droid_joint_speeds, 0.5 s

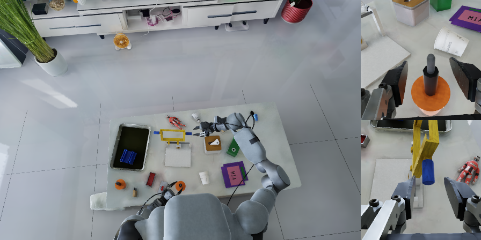R joints -22 49 -11 80 12 -20 -69, 531 -85 266, 12 70 -71, 99 -12 5, 38. L joints 110 -59 -14 -118 1 -1 16, 219 34 155, 58 -64 -50, -74 -67 0, 50. Camera 69 29 1474, 42 -2 -91, -7 -100 -1

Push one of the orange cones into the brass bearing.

[0.00, 0.00, 0.00, 0.00, 0.00, 0.00, 0.00, 0.62, -0.05, -0.02, 0.03, 0.04, 0.01, 0.01, 0.01, 0.93]
